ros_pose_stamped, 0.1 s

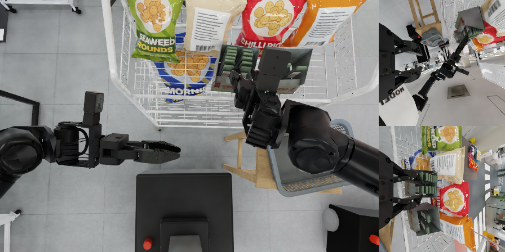R 519 -177 111, 69 -11 -71, -15 -99 1, 36. L 293 22 194, -9 -100 1, -27 4 96, 42. Camera 300 6 697, 11 -3 -99, -2 -100 3
right_pose: {position: {x: 0.5195, y: -0.1774, z: 0.1112}, orientation: {x: 0.923, y: -0.066, z: 0.378, w: 0.032}}
right_gripper: {position: 0.0356}
left_pose: {position: {x: 0.2929, y: 0.0223, z: 0.1944}, orientation: {x: 0.691, y: -0.131, z: 0.066, w: 0.708}}
left_gripper: {position: 0.0422}

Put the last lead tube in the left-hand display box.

right_pose: {position: {x: 0.5054, y: -0.1748, z: 0.1250}, orientation: {x: 0.923, y: -0.066, z: 0.377, w: 0.033}}
right_gripper: {position: 0.0350}
left_gripper: {position: 0.0434}
